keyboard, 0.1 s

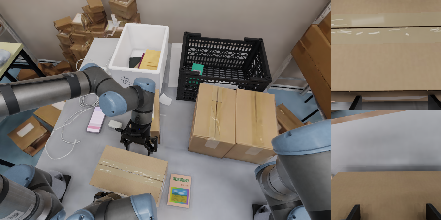R -154 747 68, 8 95 29, -97 0 25, 87. L -113 745 230, -14 83 -54, -97 1 26, 88. Camera 902, 0 86 52, 100 0 0

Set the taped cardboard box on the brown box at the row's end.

R> d3 r4 w1 q1 L> d1 r4 w1
